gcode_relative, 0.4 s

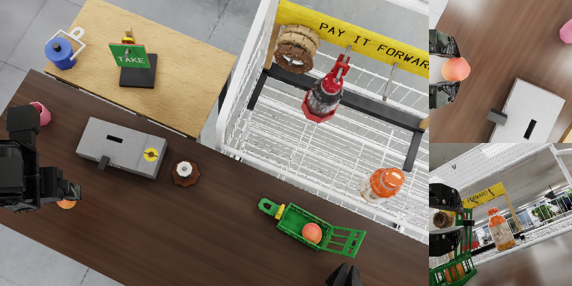R 311 -130 97, 100 4 7, 5 39 -92, 24. L 224 434 49, 4 -1 -100, 48 -88 3, 30. Camera 190 89 985, 27 12 -96, 40 -92 0

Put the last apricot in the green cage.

T1 G91 G1 X0.0 Y0.0 Z0.0 A0.0 B0.0 C0.0 S25.8
T2 G91 G1 X-27.1 Y-55.4 Z13.7 A1.3 B-3.3 C-30.0 S25.4
